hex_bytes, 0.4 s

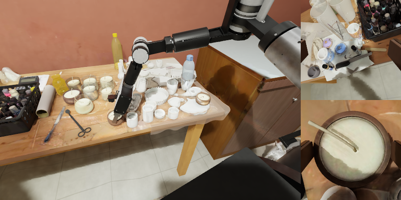R -150 455 444, -41 91 -2, -4 0 100, 73. L -608 102 156, -35 64 68, 91 40 10, 74. Base. Head -27 40. Camera 505, 0 64 76, 100 0 0

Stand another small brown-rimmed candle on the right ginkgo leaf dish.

8C07F76238077E780593F800800800800800800000800800800800800
